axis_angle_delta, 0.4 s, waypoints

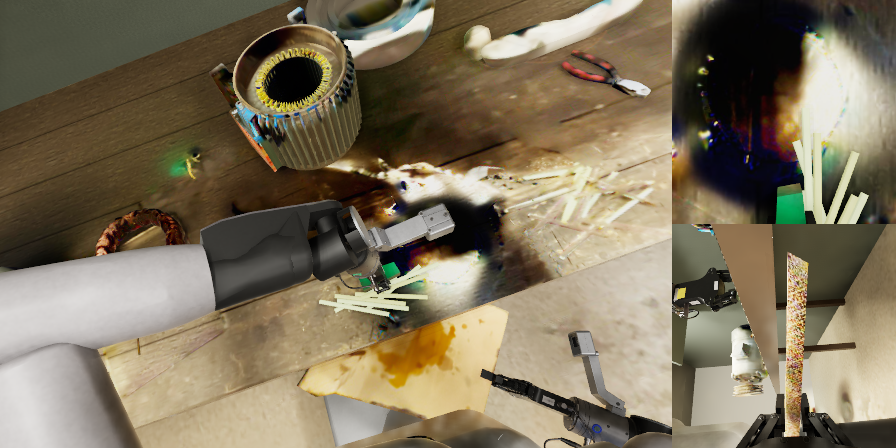R 100 -187 -47, 62 78 -6, -9 -1 -100, 13. L 327 -59 21, 2 -18 -98, -100 -9 -1, 29. Camera 150 -35 719, 40 4 -91, -26 -95 -16

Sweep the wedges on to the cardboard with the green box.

right position: 0.0 0.0 0.0; rotation: -0.01 -0.79 0.61 0.1; gripper: 0.0
left position: -1.9 -0.3 -0.2; rotation: 0.56 0.57 0.61 0.8; gripper: 0.0
